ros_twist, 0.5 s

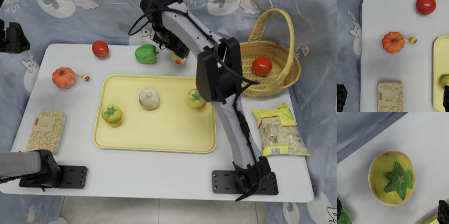R 467 -78 95, 32 -26 -91, -62 -79 1, 94. L 270 343 316, 46 1 -89, -1 -100 -2, 94. Camera -94 -63 724, 43 1 -90, 3 -100 0

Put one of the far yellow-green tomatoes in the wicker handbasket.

right_twist: {linear: {x: -0.001, y: 0.002, z: -0.001}, angular: {x: 0.00, y: 0.01, z: 0.00}}
right_gripper: {position: 0.094}
left_twist: {linear: {x: 0.000, y: 0.000, z: 0.000}, angular: {x: 0.00, y: 0.00, z: 0.00}}
left_gripper: {position: 0.094}
